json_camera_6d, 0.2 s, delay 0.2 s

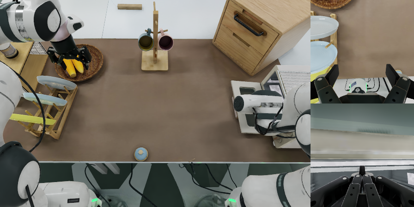R 666 13 1025, 89 5 46, -19 -87 46, 0. L -320 -141 813, 3 55 83, 100 0 -3, 88. Camera 949, 1 -48 -88
{"right": {"position": [0.666, 0.013, 1.025], "rotation": [-0.422, 0.493, 0.761, -0.191, -0.869, 0.457], "gripper": 0.000}, "left": {"position": [-0.320, -0.141, 0.813], "rotation": [0.015, -0.832, 0.554, 0.999, -0.005, -0.034], "gripper": 0.088}}

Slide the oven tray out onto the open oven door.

{"right": {"position": [0.630, 0.035, 1.037], "rotation": [-0.490, 0.501, 0.713, -0.186, -0.859, 0.477], "gripper": 0.000}, "left": {"position": [-0.320, -0.141, 0.813], "rotation": [0.015, -0.832, 0.554, 0.999, -0.004, -0.034], "gripper": 0.088}}
